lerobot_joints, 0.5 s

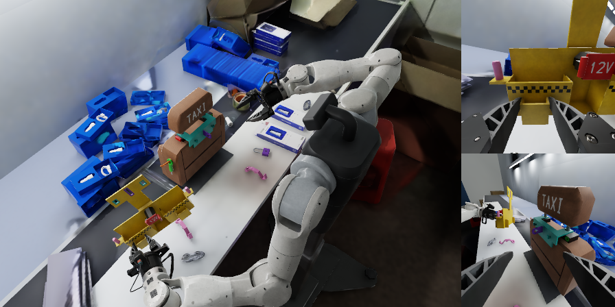R joints -19 3 3 -125 72 3 25, 385 -140 282, 48 81 -33, 86 -51 1, 82. L joints 95 -63 -132 -80 -15 25 -71, 423 440 129, 84 -47 -26, -39 -87 29, 42. Camera -124 705 1227, 36 -53 -77, -83 -56 0
{"right_j1.pos": -18.9, "right_j2.pos": 3.0, "right_j3.pos": 3.5, "right_j4.pos": -124.6, "right_j5.pos": 71.5, "right_j6.pos": 2.7, "right_j7.pos": 25.4, "right_grip.pos": 99, "left_j1.pos": 95.1, "left_j2.pos": -63.1, "left_j3.pos": -132.3, "left_j4.pos": -79.7, "left_j5.pos": -14.9, "left_j6.pos": 24.8, "left_j7.pos": -70.6, "left_grip.pos": 51}

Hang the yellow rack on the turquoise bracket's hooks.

{"right_j1.pos": -18.9, "right_j2.pos": 3.0, "right_j3.pos": 3.5, "right_j4.pos": -124.6, "right_j5.pos": 71.5, "right_j6.pos": 2.7, "right_j7.pos": 25.4, "right_grip.pos": 100, "left_j1.pos": 107.9, "left_j2.pos": -38.7, "left_j3.pos": -113.4, "left_j4.pos": -66.8, "left_j5.pos": -44.9, "left_j6.pos": 19.2, "left_j7.pos": -89.5, "left_grip.pos": 0}
